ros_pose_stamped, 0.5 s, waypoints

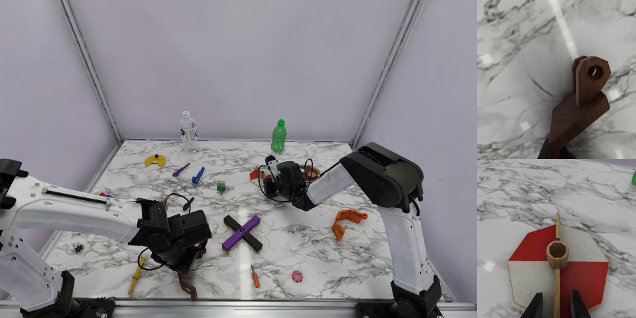R 454 -118 24, 79 35 -50, 40 -91 -1, 20. L 127 147 38, 22 -5 -98, -38 -93 -4, 7. Camera -174 1 659, 77 -1 -64, 0 -100 1
right_pose: {position: {x: 0.4537, y: -0.1184, z: 0.0238}, orientation: {x: -0.849, y: -0.176, z: -0.486, w: 0.108}}
right_gripper: {position: 0.0202}
left_pose: {position: {x: 0.1275, y: 0.1473, z: 0.0380}, orientation: {x: 0.975, y: -0.193, z: 0.111, w: 0.002}}
left_gripper: {position: 0.0068}

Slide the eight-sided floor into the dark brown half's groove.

right_pose: {position: {x: 0.4531, y: -0.1186, z: 0.0224}, orientation: {x: -0.850, y: -0.178, z: -0.484, w: 0.107}}
right_gripper: {position: 0.0000}
left_pose: {position: {x: 0.1275, y: 0.1472, z: 0.0382}, orientation: {x: 0.975, y: -0.192, z: 0.111, w: 0.002}}
left_gripper: {position: 0.0000}
